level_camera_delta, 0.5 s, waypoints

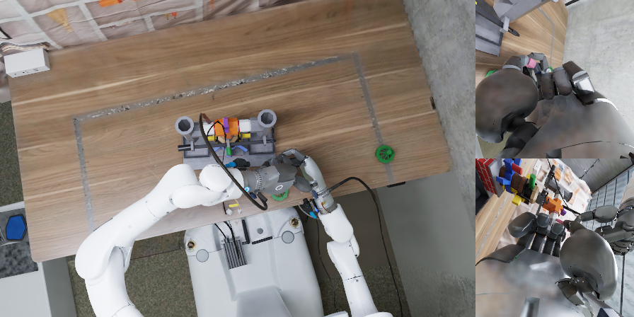R 114 1145 177, -97 -20 15, -12 -15 -98, 0, tips -37 -156 230, -41 -164 233, -11 -127 172, 11 -127 167, 23 -134 139. L 113 1124 177, 13 61 78, 99 -6 -12, 12, tips -67 153 217, -68 175 219, -32 148 127, -13 151 125, 2 166 111. Camera 1384, 0 99 16, 100 0 0

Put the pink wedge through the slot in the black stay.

R500500500500500500520t493509506i499497502 L500500500500500500488r500500500
